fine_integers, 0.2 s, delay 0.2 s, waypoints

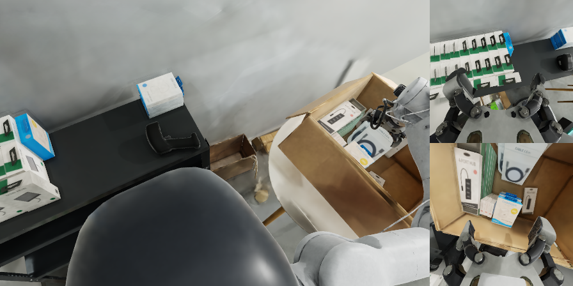R 228 -726 291, 16 -18 -97, -93 -36 -9, 120. L 560 355 510, 80 -20 -57, -24 -97 1, 120. Camera 77 -36 1081, 41 -22 -88, -48 -88 0
22792,-72609,29097,25211,-17356,3655,12020,55956,35508,51011,26631,-3181,13899,12020

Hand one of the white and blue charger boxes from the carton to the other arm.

20976,-73447,22897,23780,-21106,1675,12020,55956,35508,51011,26631,-3181,13899,12020
